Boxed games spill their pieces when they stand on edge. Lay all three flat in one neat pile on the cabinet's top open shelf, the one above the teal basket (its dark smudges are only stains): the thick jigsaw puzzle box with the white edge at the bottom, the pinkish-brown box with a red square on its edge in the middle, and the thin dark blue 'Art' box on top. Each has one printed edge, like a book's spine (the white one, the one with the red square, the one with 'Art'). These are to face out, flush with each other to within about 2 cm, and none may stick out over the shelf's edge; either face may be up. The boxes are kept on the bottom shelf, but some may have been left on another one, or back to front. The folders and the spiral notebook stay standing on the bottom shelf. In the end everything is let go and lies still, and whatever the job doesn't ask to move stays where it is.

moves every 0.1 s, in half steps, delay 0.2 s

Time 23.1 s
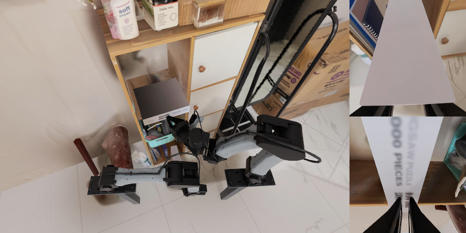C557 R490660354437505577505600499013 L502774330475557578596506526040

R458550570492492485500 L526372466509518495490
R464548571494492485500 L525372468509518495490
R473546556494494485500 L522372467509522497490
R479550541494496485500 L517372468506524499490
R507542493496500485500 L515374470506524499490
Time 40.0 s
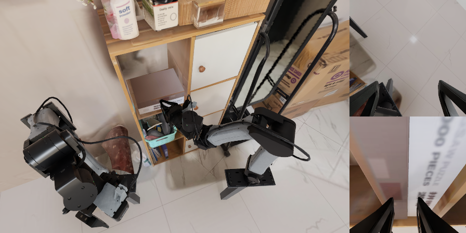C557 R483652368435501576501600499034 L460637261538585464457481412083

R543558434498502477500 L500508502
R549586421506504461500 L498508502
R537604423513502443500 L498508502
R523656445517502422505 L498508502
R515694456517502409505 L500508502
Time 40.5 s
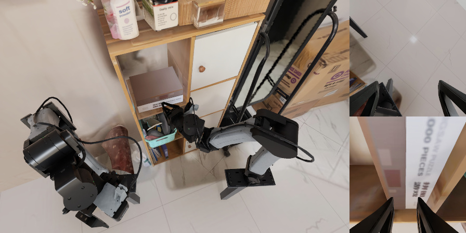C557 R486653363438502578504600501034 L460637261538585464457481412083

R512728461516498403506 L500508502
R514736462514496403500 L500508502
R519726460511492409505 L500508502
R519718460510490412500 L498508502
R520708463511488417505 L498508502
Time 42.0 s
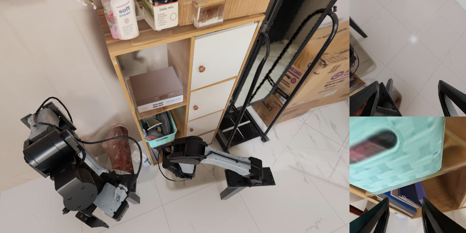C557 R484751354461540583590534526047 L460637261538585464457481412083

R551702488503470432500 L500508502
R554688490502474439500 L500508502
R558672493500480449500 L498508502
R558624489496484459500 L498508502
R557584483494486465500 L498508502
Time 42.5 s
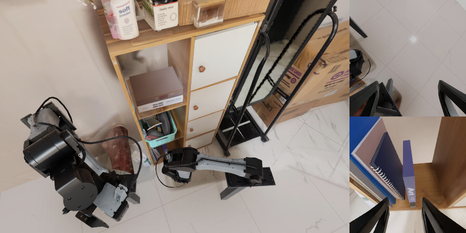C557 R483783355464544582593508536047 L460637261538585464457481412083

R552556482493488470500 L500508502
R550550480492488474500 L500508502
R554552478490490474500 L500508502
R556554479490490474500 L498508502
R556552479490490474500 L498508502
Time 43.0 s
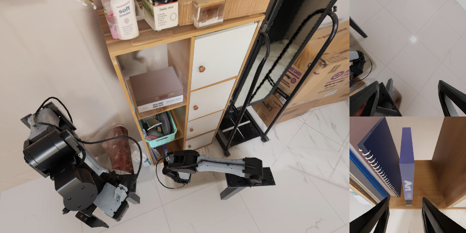C557 R483790356464544582592502539047 L460637261538585464457481412083

R556552479490490474500 L498508502
R556552479490490474500 L498508502
R558552479490490474500 L500508502
R558552479490492474500 L500508502
R556548481492492476500 L498508502
R553546482493494479500 L498508502
R553544482493494479500 L500508502
R553544482493494479500 L500508502
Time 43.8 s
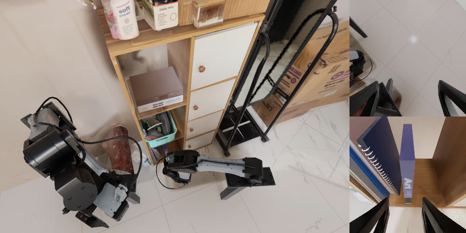C557 R484791356464546581592501540047 L460637261538585464457481412083

R552542482493494481500 L498508502
R551542484493494481500 L498508502
R551542484493494481500 L500508502
R551542484493494481500 L500508502
R552540482493494481500 L500508502
R550540482493494481500 L498508502
R543534485495496483500 L498508502
R532526489496496487500 L500508502
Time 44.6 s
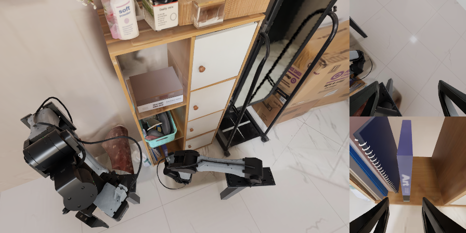C557 R486792355464547580591499541047 L460637261538585464457481412083

R532526489496496487500 L500508502
R532526489496496487500 L498508502
R513526510496496487500 L498508502
R493524531498496488500 L500508502
R480526549498496489500 L500508502
R477528555497496491500 L500508502
R484534552495494491500 L500508502
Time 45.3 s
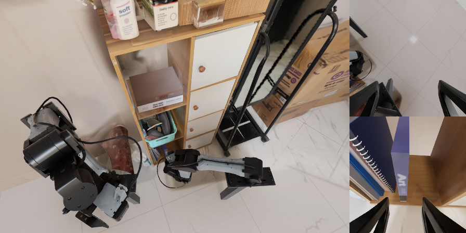C557 R485794359466548581591497540047 L460637261538585464457481412083

R490540549495494491500 L500508502
R499536530495494491500 L500508502
R504530513495494491500 L500508502
R508526499495494491500 L498508502
R508524499495496491500 L498508502
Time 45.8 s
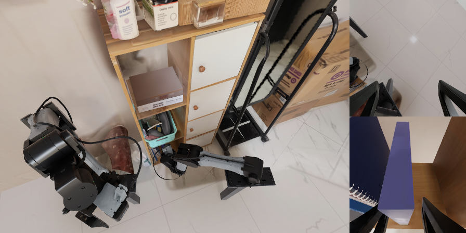C557 R479796372467548581592498539047 L460637261538585464457481412083

R513524496495496491460 L498508502
R513524492495496491460 L500508502
R514524490495496491475 L500508502
R518524491495496491479 L500508502
R518524491495496491479 L498508502
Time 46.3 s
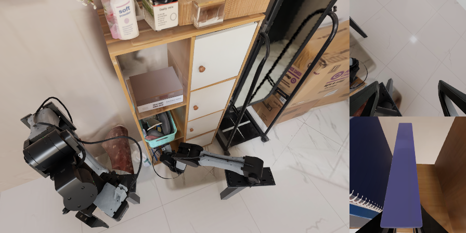C557 R477796373466548581592498540022 L460637261538585464457481412083

R518524489495496491479 L498508502
R508482485502504500490 L498508502
R499438482508512511490 L500508502
R512432449510514512490 L500508502
R510424427512516514490 L500508502
R505426408512512516490 L498508502
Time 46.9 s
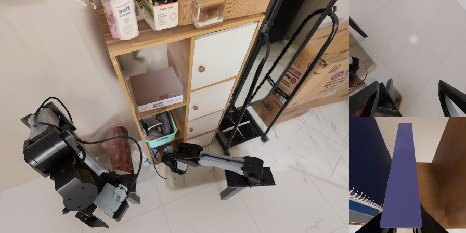C557 R482796371468548582593498538022 L460637261538585464457481412083

R505428404509512518490 L498508502
R514430403508508513490 L498508502
R522432402509506508490 L500508502
R522398402508498499490 L500508502
R520366404507490495490 L500508502
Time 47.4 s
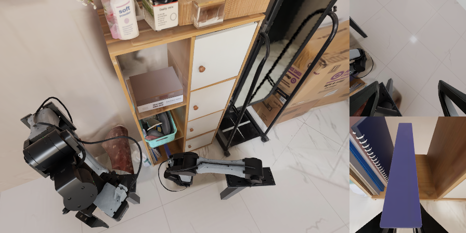C557 R491791347468548582592495539022 L460637262538585464457481412083

R507328420510490502490 L498508502
R496312435509492508490 L498508502
R497306453508498513490 L500508502
R503306470508502515490 L500508502
R503310484505506519490 L500508502
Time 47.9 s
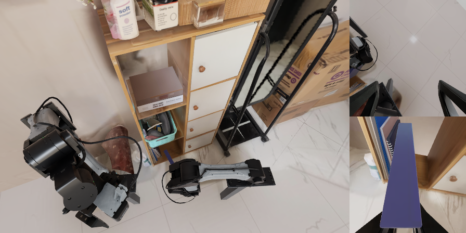C557 R496768331462552577586489550022 L460637262538585464457481412083

R503312492500506522490 L498508502
R500314500498508528490 L498508502
R502318502493508531490 L500508502
R505322507490510535490 L500508502
R508324511490512539490 L498508502
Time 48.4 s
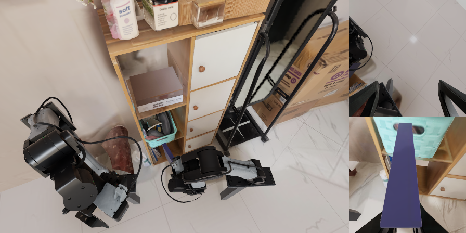C557 R496734327458551575586498550022 L460637262538585464457481412083

R511324518489514545490 L498508502
R515324523488516547490 L500508502
R513318522485516552490 L500508502
R507312519483514556490 L500508502
R511312518482514560490 L500508502
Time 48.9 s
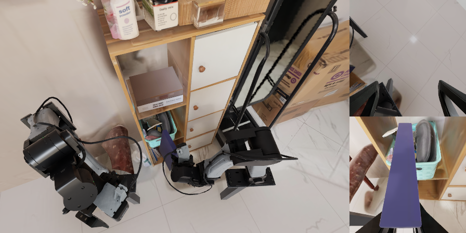C557 R496700328450548572586523545022 L460637262538585464457481412083

R511310518480512562490 L498508502
R512304516479512566490 L498508502
R514300516477510567490 L498508502
R520302513477508567490 L500508502
R524306512475506565490 L500508502
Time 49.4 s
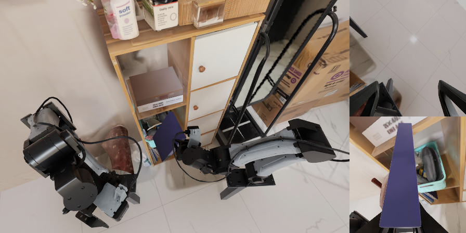C557 R499667332441540570577553534022 L460637261537585464457481412083

R531306509475504565490 L500508502
R535306510473504565490 L498508502
R539316508478504561490 L498508502
R541328509483502556490 L500508502
R530380503489500541490 L500508502
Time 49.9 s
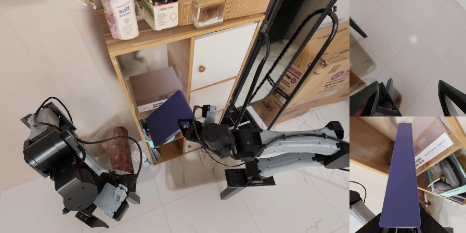C557 R505634335433529569556580521022 L460637261537585464457481412083

R518426499494498527490 L500508502
R509460495495498515490 L498508502
R505468495498498512490 L498508502
R507464495498498514490 L498508502
R507464497498498514490 L500508502
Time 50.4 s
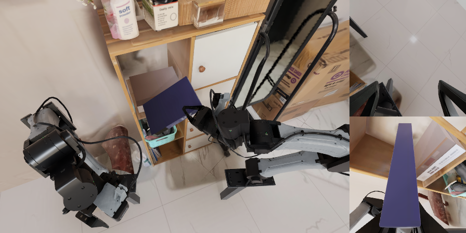C557 R508620337431522568544588516022 L460637262537585464457481412083

R507464497498498514490 L500508502
R507464497500498512490 L498508502
R507464497500498512490 L498508502
R507464497500498512490 L500508502
R507464497500498512490 L500508502
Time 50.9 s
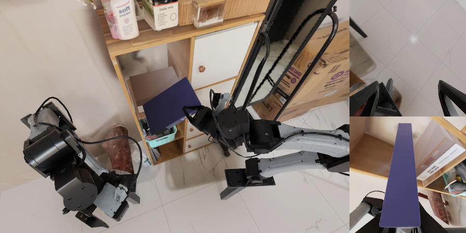C557 R508620336430523568544589515022 L460637262537585464457481412083

R507464497500498512490 L498508502
R507464497500498512490 L498508502
R507466497500500512490 L498508502
R507472497500500510490 L500508502
R506480499499500508490 L500508502
R504486499 L500504502
R504488499 L498504500
R504490499
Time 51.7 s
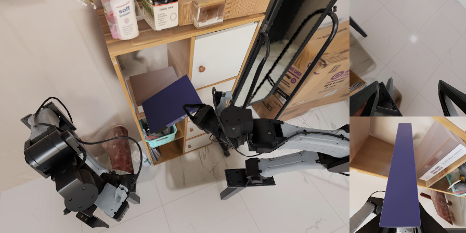C557 R508617336429521568541590515022 L459638262537586464457481412083

R504490499
R504490499 L500504502
R504490499 L500504502
R502490498
R502494498
R500496500
hold
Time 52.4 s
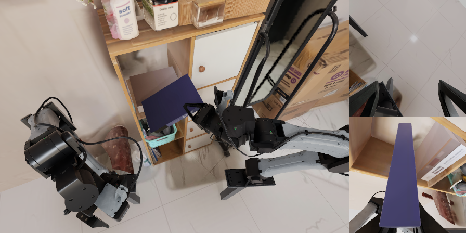C557 R509616336429520568539591515022 L459638262537586464457481412083

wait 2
R474524512501492494490
R449548524502484488490
R445556542500486488490
R446570546499486484490
R456578548490488496490
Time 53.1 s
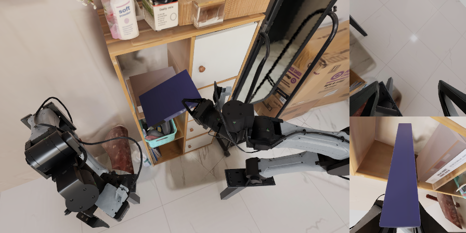C557 R506614340428516567535592515022 L459638262537586464458481411083

R462582549484488510490
R468594546479490519490
R471606544474490522490
R473614542472490522490
R475614545472490524490
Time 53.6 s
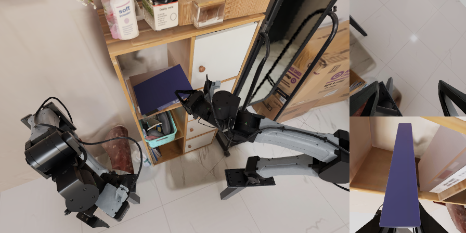C557 R501620354426509567523597512022 L459638262537586464458481411083

R477612543474490522490
R480610539477490519490
R483610528479492505490
R485608520483492495490
R488614512484494485490
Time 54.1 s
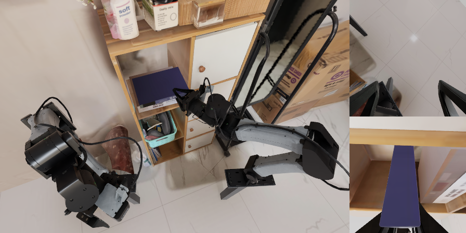C557 R498632366425498567500600503022 L459638262537586464458481411083

R492618509485496479490
R498600500487496482538
R501590496487496482538
R501588492487496482527
R501590492487496480500
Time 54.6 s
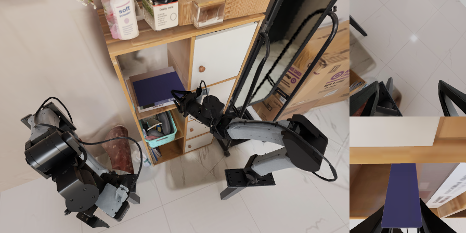C557 R496640370425500566499600499044 L459638262537586464458481411083

R501590492487496480500
R501592492487496480500
R501592492487496480500
R521590469487502478500
R541588446488510476500
R539580435492516476490
R524568437496522477490
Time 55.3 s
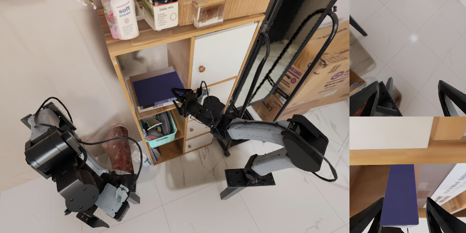C557 R497641369425501567500600499058 L459638262537586464458481411083

R491570458498528475476
R470570471500532474481
R456568481500528474477
R453558480502522476485
R460556500502508478492
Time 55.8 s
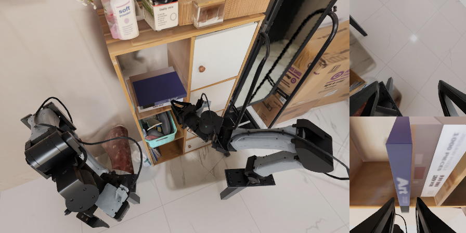C557 R495641357433501574501600500027 L459638262537586464458481411083

R463560516500498478500
R466562537498494477500
R465560553497492479500
R466562559497494479500
R468564562495494479500
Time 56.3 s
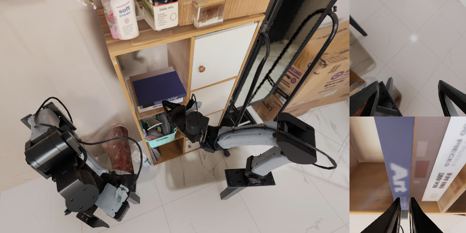C557 R486641361437501577502600501016 L459638262537586464458481411083

R476564547495496479500
R483564532495498479500
R515568480496502477500
R544570442496508477500
R552570431494512475513
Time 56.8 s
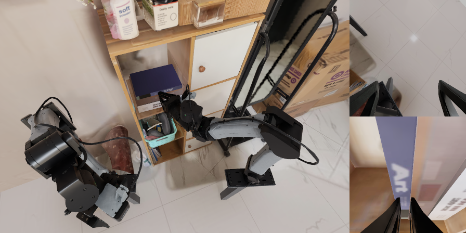C557 R482641371437500577501600501016 L459638262537586464458481411083

R543564434494510473513
R530538462496514477526
R522518477497514481520
R523502483498516486530
R521484485500516490521
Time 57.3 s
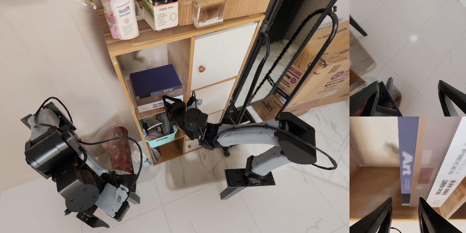C557 R488639362441503581504600500042 L459638262537586464458481411083

R529464482500520490522
R533452481500524490513
R533436473499520492506
R529432470499516492500
R518470477500510490500
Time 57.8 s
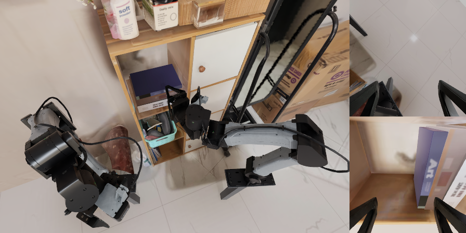C557 R493625359451501587503600500080 L459638262537586464458481411083

R506508487500506490500
R495544493497504481500
R487554492497500479500
R485552492497498479500
R483552491497498479500
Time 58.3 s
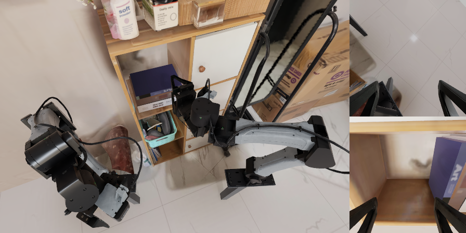C557 R498612357457498590498600501080 L459638262537586464458481411083

R483552491497498481500
R483552491497498481500
R483552491497498479500
R483552491497496479500
R481552491497496481500
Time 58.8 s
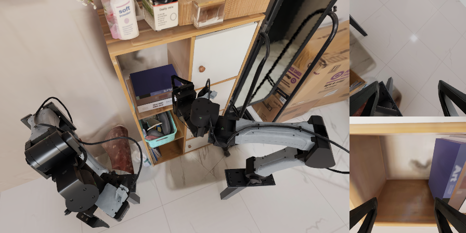C557 R498612357458498591498600501080 L459638262537586464458481411083

R481552491497496481500
R481552491497496479500
R481552491497496479500
R481552491497496481500
R481552491497496481500
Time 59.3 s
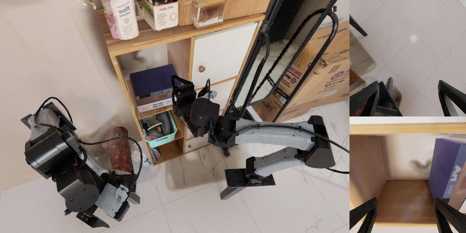C557 R498612357458498591498600501080 L459638262537586464458481411083

R481552491497496479500
R481552491497496479500
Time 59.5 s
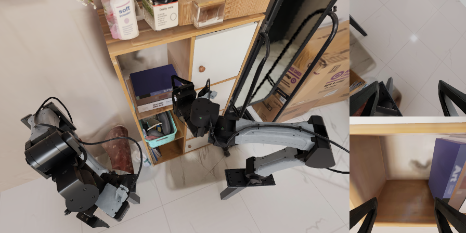C557 R498612357458498591498600501080 L459638262537586464458481411083

done
